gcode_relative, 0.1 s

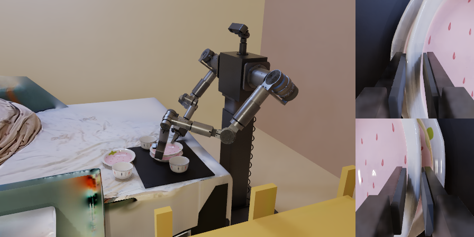R 431 -61 73, 62 27 -73, -50 -59 -64, 9. L 561 83 75, -6 -56 -83, -49 -71 51, 11. Camera 1038 1674 905, -32 -88 -34, -94 35 0

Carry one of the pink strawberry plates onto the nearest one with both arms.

T1 G91 G1 X0.3 Y-0.3 Z-1.0 A0.0 B0.0 C0.0 S0.0
T2 G91 G1 X0.0 Y0.0 Z-1.0 A0.0 B0.0 C0.0 S0.0
